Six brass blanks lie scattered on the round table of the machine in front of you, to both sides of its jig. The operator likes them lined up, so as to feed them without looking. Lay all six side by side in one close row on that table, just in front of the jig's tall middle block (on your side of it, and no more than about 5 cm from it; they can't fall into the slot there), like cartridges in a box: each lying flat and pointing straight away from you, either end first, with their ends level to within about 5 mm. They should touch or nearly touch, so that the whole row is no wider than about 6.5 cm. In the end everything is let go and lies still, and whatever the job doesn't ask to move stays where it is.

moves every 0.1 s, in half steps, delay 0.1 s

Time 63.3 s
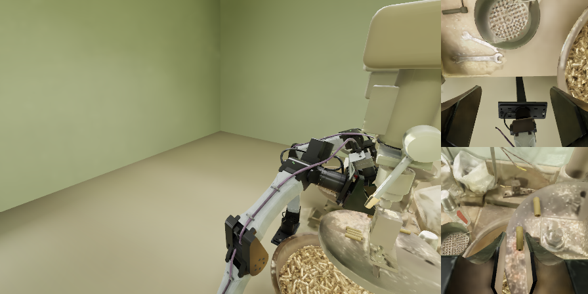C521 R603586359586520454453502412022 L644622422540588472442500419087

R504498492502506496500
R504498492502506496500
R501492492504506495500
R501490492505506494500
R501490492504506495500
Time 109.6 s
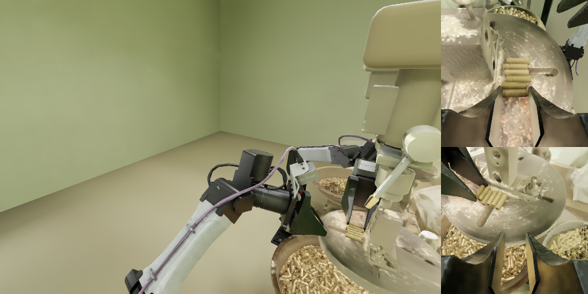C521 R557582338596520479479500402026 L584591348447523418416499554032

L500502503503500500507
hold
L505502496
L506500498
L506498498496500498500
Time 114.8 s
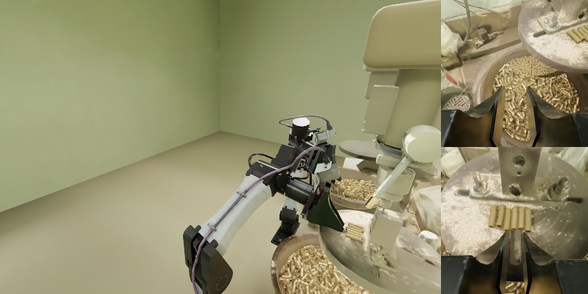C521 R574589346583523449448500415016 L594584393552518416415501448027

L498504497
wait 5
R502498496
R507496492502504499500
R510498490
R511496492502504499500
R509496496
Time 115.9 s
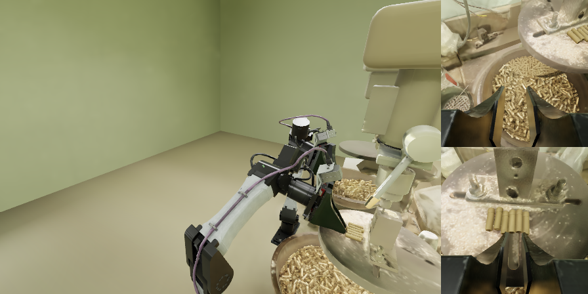C521 R575589345582524447446499416016 L594584393551518416415501448027

R509494498500502497500
R506494501
R506494501
R506494501
R504494502
R504494502
R504494502
R503496500
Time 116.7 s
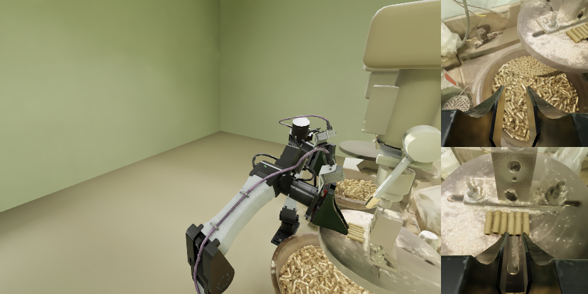C521 R576589344581524446445499416016 L594584393551518416414501448027

R501496502
R500496500
hold
hold
R488492504502496499500
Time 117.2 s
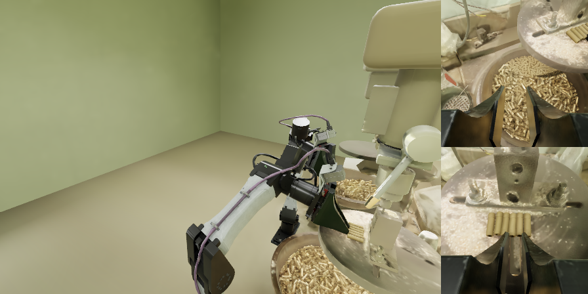C521 R577589345581523447445500416016 L594584393551518416414501448027

R478486511503492498500
R469472515507490492515
R462456516511488487515
R458446511514488485540
R460438502515490484531
R468452496513494488518
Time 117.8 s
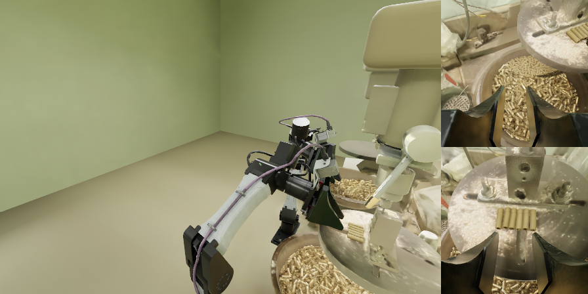C521 R574585348585522452450504414051 L594584393551518416414501448027

R474470495508496491500
R479488495
R482494496
R483494497
R483494497
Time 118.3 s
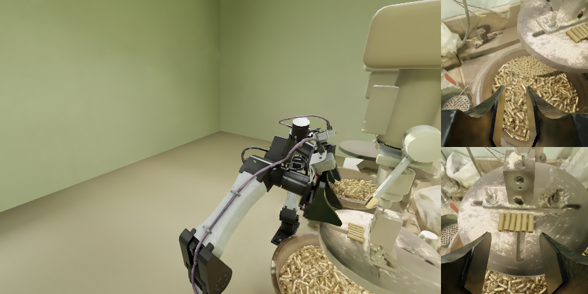C521 R573581348586520454451510413060 L594584393551518416414501448027

R485496496
R489500495
R496506498
R500510500
R501510502
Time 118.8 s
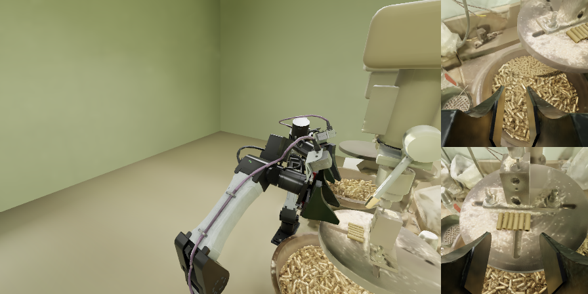C521 R570579347587519455452512413060 L594584393551518416414501448027

R501506502
hold
hold
hold
hold
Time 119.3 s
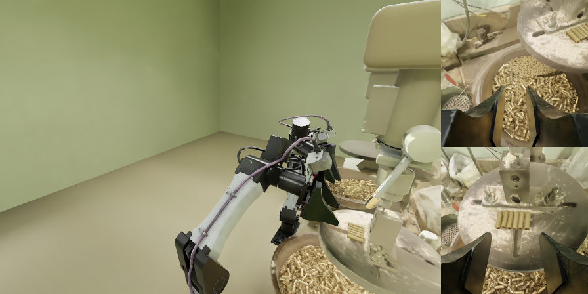C521 R570580347587519455452511413060 L594584393551518416414501448027

hold
hold
hold
hold
hold
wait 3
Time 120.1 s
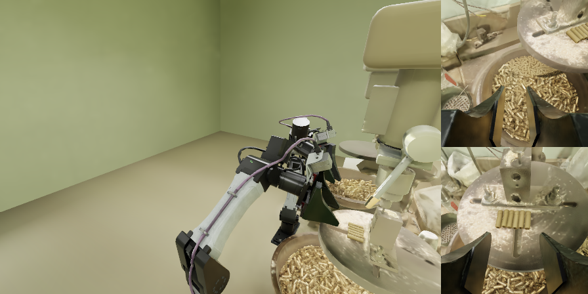C521 R571581348587520454452510413060 L594584393551518416414501448027

done
